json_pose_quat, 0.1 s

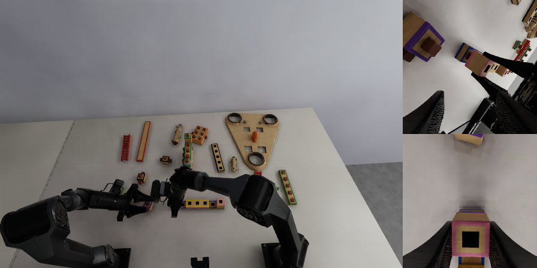R 213 92 55, -1 26 -97, 100 -3 -2, 31. L 191 191 100, 11 -79 -61, 48 -49 73, 50. Camera -96 -35 887, 62 0 -79, -3 -100 -3
{"right": {"position": [0.213, 0.092, 0.055], "rotation": [0.097, -0.713, -0.689, -0.086], "gripper": 0.031}, "left": {"position": [0.191, 0.191, 0.100], "rotation": [0.440, 0.861, 0.249, -0.061], "gripper": 0.050}}

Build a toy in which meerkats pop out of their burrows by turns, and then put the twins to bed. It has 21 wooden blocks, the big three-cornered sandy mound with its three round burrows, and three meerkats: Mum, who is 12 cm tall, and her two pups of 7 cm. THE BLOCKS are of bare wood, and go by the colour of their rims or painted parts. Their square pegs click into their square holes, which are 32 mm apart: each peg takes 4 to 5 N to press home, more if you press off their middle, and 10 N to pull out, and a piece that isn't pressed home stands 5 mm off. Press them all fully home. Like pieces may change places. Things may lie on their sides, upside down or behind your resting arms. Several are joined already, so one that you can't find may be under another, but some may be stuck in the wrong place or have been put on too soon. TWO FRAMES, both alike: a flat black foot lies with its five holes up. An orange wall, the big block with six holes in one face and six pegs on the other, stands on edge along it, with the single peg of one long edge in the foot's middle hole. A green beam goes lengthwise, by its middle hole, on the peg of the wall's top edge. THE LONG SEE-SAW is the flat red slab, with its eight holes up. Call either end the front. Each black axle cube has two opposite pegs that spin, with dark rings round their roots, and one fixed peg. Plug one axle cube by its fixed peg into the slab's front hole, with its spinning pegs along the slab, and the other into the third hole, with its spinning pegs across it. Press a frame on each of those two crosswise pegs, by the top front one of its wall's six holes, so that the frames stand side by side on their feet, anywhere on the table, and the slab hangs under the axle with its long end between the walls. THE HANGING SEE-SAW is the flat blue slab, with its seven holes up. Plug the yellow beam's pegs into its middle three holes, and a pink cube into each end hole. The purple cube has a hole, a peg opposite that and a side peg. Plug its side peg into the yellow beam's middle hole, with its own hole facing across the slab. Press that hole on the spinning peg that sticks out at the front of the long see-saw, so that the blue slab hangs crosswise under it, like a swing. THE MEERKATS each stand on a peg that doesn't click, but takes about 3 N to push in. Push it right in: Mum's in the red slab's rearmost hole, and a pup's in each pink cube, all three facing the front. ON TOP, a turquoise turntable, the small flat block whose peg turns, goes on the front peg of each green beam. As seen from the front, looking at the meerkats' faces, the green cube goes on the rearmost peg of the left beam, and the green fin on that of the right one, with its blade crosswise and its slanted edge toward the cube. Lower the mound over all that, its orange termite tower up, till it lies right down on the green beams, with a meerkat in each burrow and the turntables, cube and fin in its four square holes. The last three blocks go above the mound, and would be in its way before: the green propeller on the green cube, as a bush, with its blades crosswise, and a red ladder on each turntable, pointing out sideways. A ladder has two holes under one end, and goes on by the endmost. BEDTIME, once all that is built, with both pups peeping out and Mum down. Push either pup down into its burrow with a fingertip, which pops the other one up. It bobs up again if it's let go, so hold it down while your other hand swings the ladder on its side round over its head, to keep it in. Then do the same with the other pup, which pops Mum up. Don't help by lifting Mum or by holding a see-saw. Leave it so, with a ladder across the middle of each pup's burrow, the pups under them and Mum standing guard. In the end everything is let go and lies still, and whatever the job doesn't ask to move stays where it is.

{"right": {"position": [0.212, 0.092, 0.061], "rotation": [0.095, -0.710, -0.692, -0.088], "gripper": 0.000}, "left": {"gripper": 0.049}}
